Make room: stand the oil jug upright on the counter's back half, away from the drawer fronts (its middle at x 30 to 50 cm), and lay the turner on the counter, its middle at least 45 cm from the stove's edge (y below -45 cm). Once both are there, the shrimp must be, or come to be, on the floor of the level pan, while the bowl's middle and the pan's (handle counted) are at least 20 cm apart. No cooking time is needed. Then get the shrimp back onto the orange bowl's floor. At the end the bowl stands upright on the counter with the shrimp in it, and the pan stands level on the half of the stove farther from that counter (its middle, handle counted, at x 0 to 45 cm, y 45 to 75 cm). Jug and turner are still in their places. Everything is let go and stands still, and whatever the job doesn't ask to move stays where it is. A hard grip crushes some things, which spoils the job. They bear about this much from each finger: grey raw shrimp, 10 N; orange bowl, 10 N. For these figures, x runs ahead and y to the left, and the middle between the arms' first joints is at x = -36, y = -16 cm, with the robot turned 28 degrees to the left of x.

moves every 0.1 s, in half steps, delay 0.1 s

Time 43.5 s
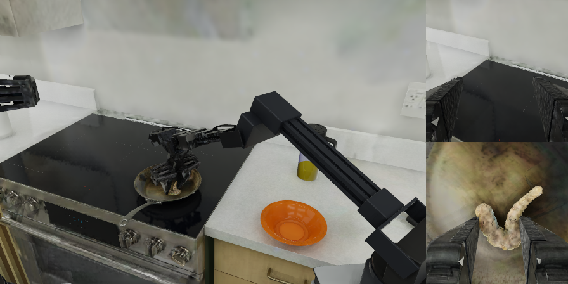C529 R465654455478594528579501561036 L407547393486503599599501514066

R491418509506500502500
R493446507
R492460505
R492470503
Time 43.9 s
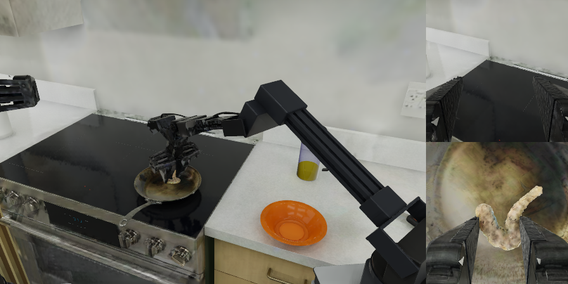C529 R465646456478593528579500561036 L407547393486503599599501514066

R492470505
R489468507504500504500
R489466507506500504500
R494476505
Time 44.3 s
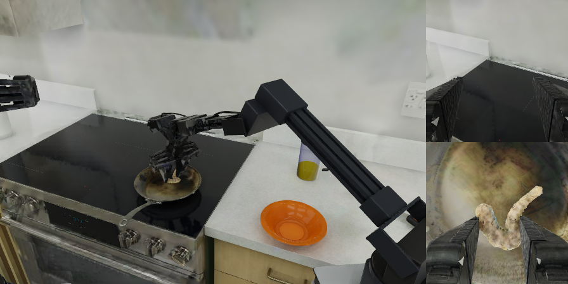C529 R465645456478593529579500561036 L407547393486503599599501514066

R496486504
R496494500
R498496502
hold
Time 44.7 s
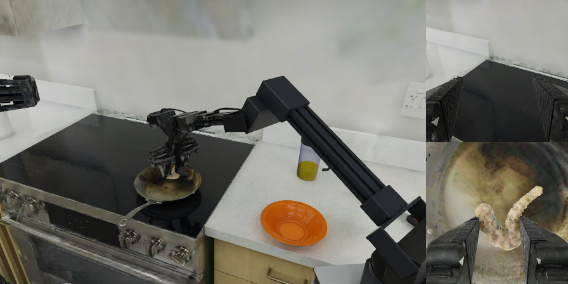C529 R465642456477593530579500561036 L407547393486503599599501514066

R521500488498502500500
R542498479496506498500
R573500462492512497500
R604500455490516495500
R623502450488520495500 L511522509496504500500
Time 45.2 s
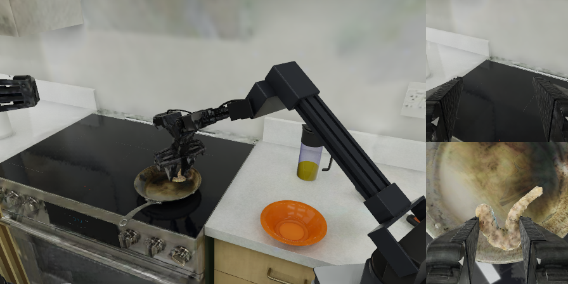C529 R472641451479594528582501558036 L407547393486503599599501514066

R631506445487520493500 L522542520492508501500
R629508441487520493500 L539578535486514503495
R626512436487520493500 L553602543482518500495
R626512436487520493500 L560618547480520502494
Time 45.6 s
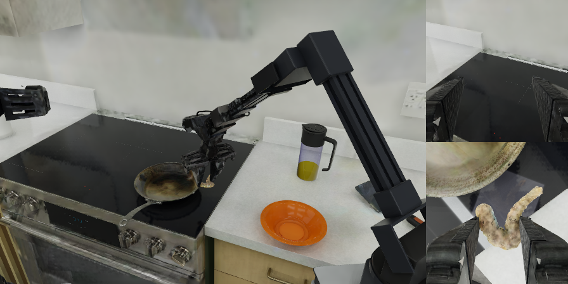C529 R494640441485596524588502548036 L411556398491508599600502509063

R630514435487520493500 L562622549478520502500
R630514435487520493500 L562618549480520502494
R628516433485520493500 L560616547480520502495
R628516433485520493500 L562608553484522503494
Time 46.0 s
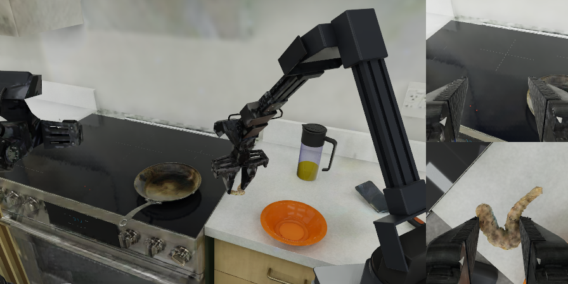C529 R515639431491598519593501537036 L421578407502523597600503497056

R626518430483518493500 L564606554484522503500
R626520428483518493500 L564606554484522503495
R627522426483518493500 L566604552484522501500
R599548440486514495500 L564604554484522501494
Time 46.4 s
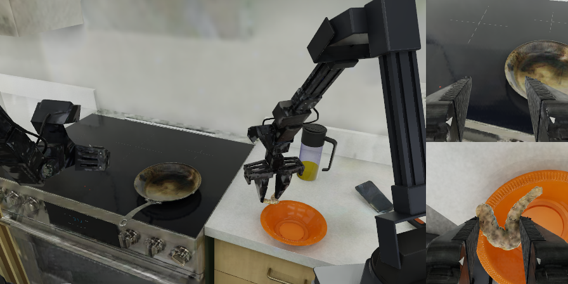C529 R537639421496599513597500526036 L431600417513535593599503485050

R572572452488510497500 L564604554484522501495
R537590467490504497500 L564598550484522501495
R519602469488502497500 L562592547484520501500
R508590473488500497500 L549564536490516501500
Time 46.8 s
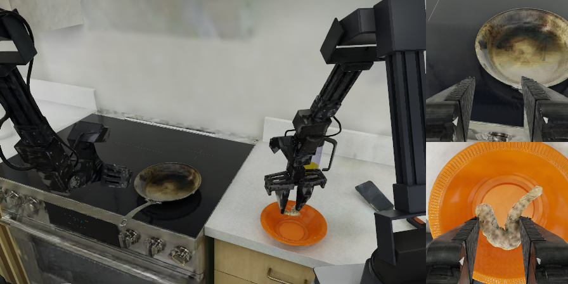C529 R547646417498599512598500520036 L441620426524546585596501473043

R508578477490500497500 L536544525494512501500
R505552482492500499500 L523514516498508500500
R505538482492500499500 L513496507
R505530484492500499500 L510486505
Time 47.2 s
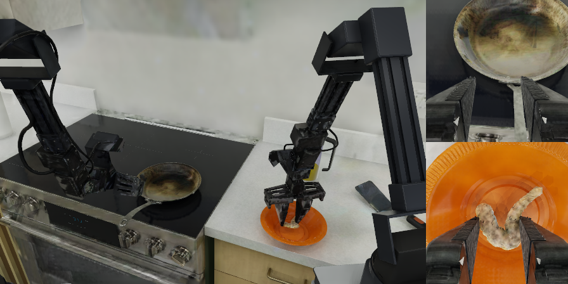C529 R547653416498599511598500520036 L445630430528551581594500467043

R508530481492500497500 L508486503
R509528483492500497500 L508486503
R508528481492500497500 L508482505
R505520486494500499500 L506484502
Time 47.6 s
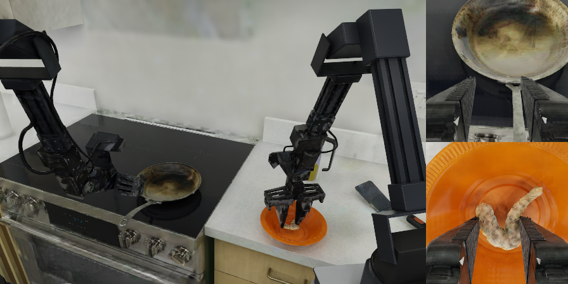C529 R548655415498599510598500520036 L446630430529551581594500467043

R503512490 L506486502
R502506496498500500514 L504488504
R502504498498500500511 L502494500
R500502498498500500505 L500496500
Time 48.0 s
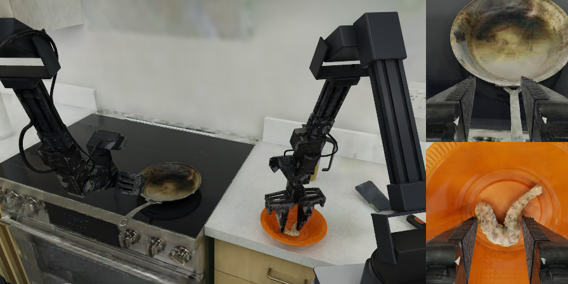C529 R548657414499600508598500520044 L447628431529550581594500466043

L500496502
hold
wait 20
R500480496 L506520499
R500458496 L512538499
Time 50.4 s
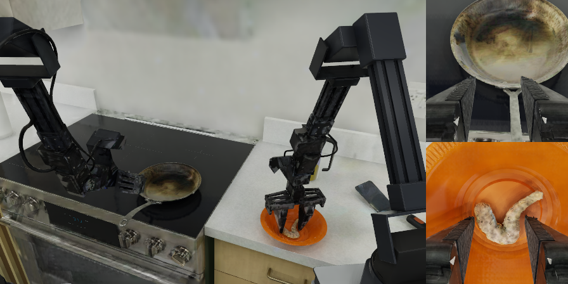C529 R548657413499600507598500520047 L447628431529550582594500466043

R503430490 L522566500
R503410488 L530580503498502502500
R503404484 L526584504
R504406482 L521580508
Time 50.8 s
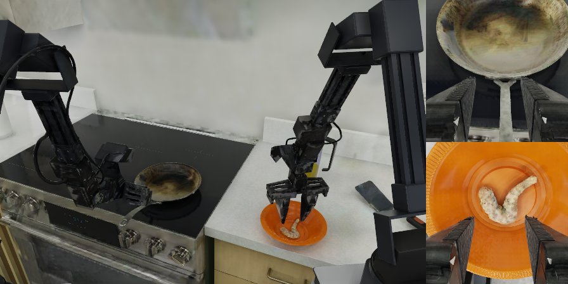C529 R548646412499600507598500520047 L451638431530551581594500466043

R503426486 L509572509
R503446488 L503564510
R503470490 L503550510
R503486492 L501538506
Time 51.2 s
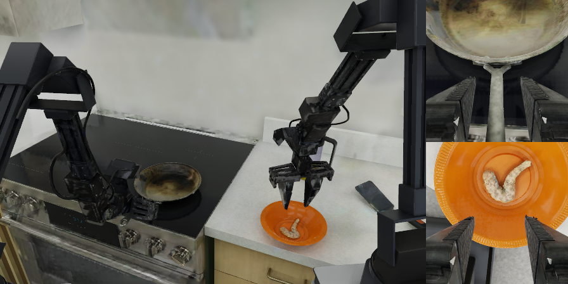C529 R549635411499600507598500520047 L453649432530551581594500466043

R502492496 L502524504500500502488
R500494496 L498514502500500502488
R501496494 L500510500498502502493
R500494496 L498510500
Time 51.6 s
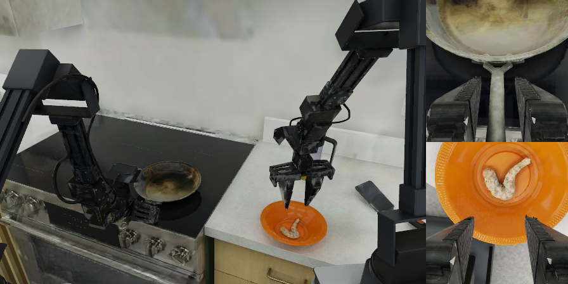C529 R549634410499600507598500520047 L453652433529551581594500466031

R500496498 L498512498
L498508500
L498508498500500500469
L498506500500500500469
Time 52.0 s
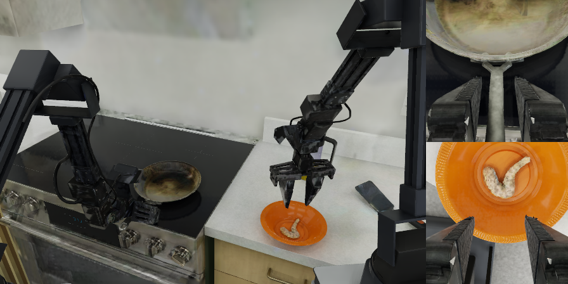C529 R549634410499600507598500520047 L453653433530551581594500465024

L500502500500500500483
L498502500500500500488
L498500500500500500488
L498500500500500500488
L500486498
L498474498
L500454498
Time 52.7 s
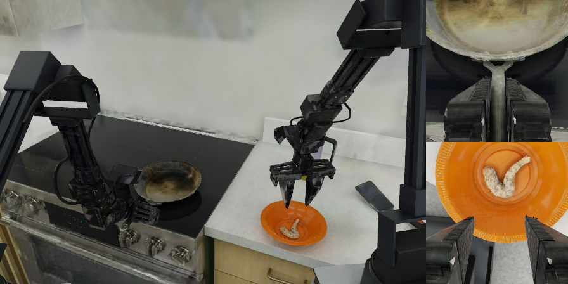C529 R549634410499600507598500520047 L453653433530552580594500465013

L502438502
L501434510
L504430518508498497490
L504442520510498497490
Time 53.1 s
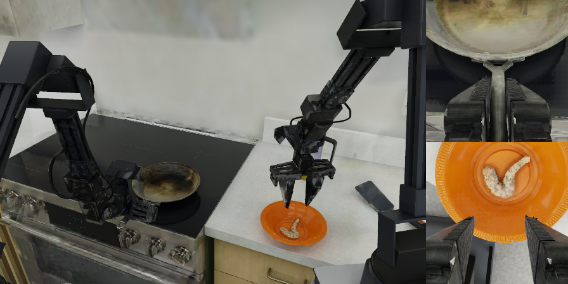C529 R549634410499600507598500520047 L452650430529556578594500465013

L506452519510500497490
L507460517510500495490
L508458519510500495490
L506458519510500495490
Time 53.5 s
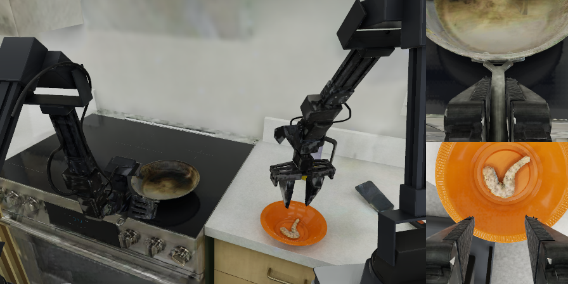C529 R549634410499600507598500520047 L452648430529556578594500465013

L506458519510498497490
L505468516508498497490
L505482508
L504492504
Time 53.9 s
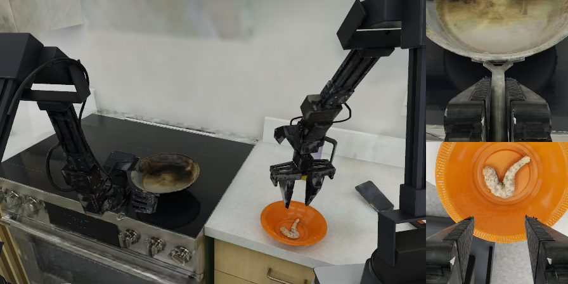C529 R549634410499600507598500520047 L452644432529553580594500466013

L502496502
hold
L504498500
hold
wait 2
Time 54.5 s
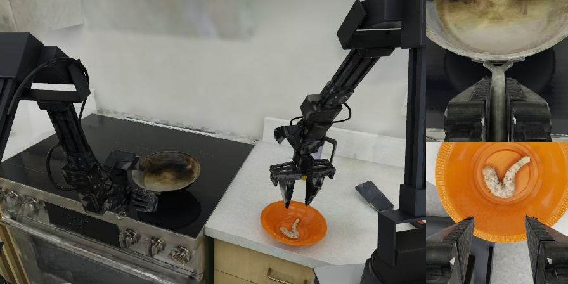C529 R549634410499600507598500520047 L453643432529552580594500466013

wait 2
L479500512500496500490
L460500523500494500490
L424500544500488500490
L398500562500482500490
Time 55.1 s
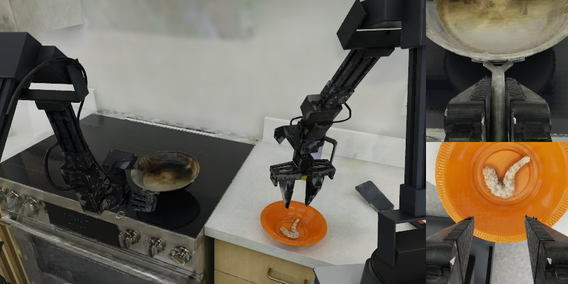C529 R549634410499600507598500520047 L451643434529552580594500466013

L384498570502478500490
L382502568500478502490
L388502567500480502490
L390510565498482502490
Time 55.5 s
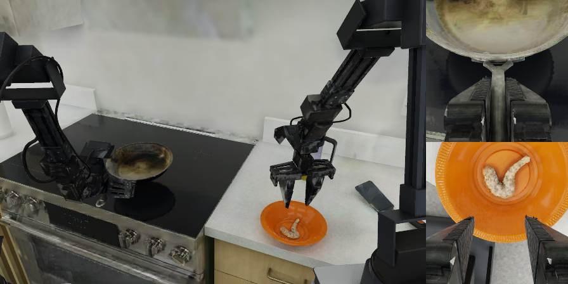C529 R549634410499600507598500520047 L431641445519551584598500478013

L392516561498482502490
L389520559498482502490
L389520559496480500490
L386518561496480500490
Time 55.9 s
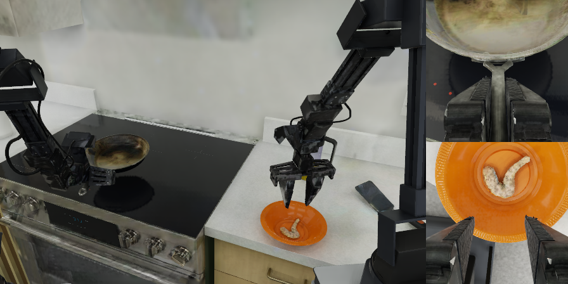C529 R549634410499600507598500520047 L414640456510550586599500488013

L385516561498480500490
L383516560498480502490
L387520557498482502490
L393522555498482502490
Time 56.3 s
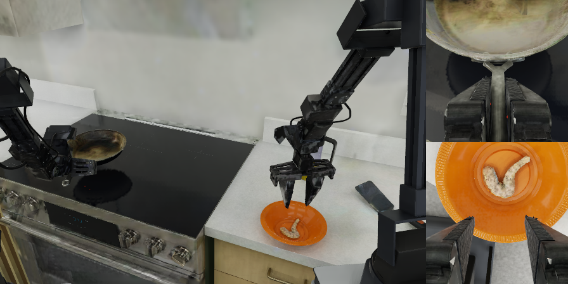C529 R549634410499600507598500520047 L396641466501551586600500499013

L425540538498488502490
L454556520498492502490
L479558508
L492548505
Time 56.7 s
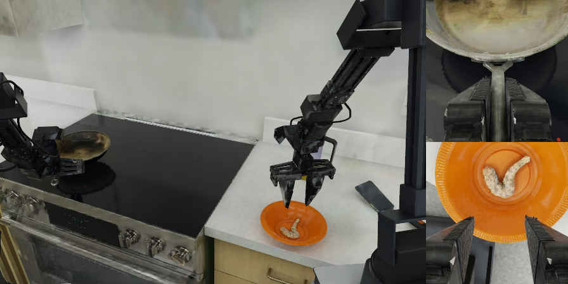C529 R549634410499600507598500520047 L384647471495552585600500506013

L493526507
L493512509
L493506509
L494508505
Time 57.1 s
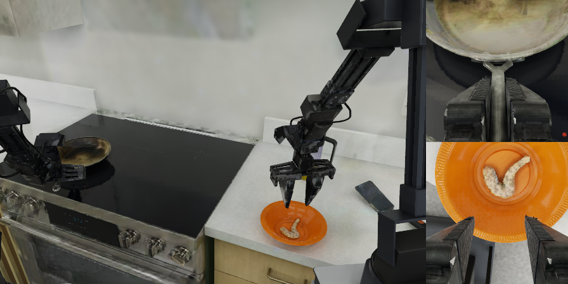C529 R549634410499600507598500520047 L384651471495552585600500506013

L493506507
L493506507
L494504503
L496504502
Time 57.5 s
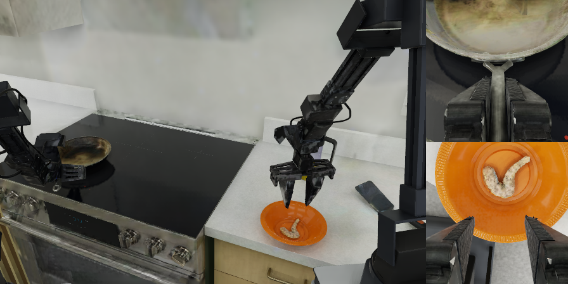C529 R549634410499600507598500520047 L384651472495552585600500506013

L498504500
hold
L496500500
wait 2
L498500500500500500526
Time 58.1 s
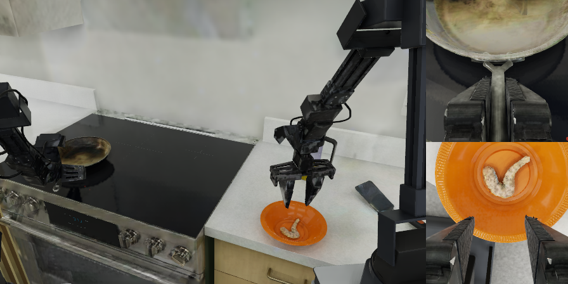C529 R549634410499600507598500520047 L383651472494552585600500506013

L500500500500500500526
L499506494498500500519
L501512490
L501510490
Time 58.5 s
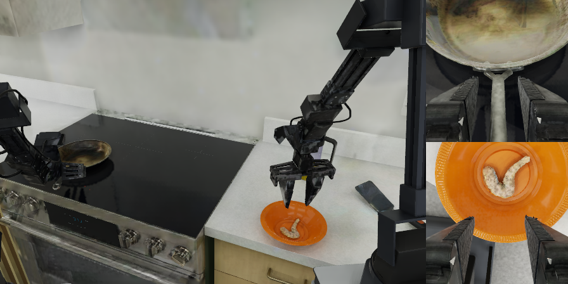C529 R549634410499600507598500520047 L383650473494550587600500506037

L501510490
L503510492
L501492484
L502470482
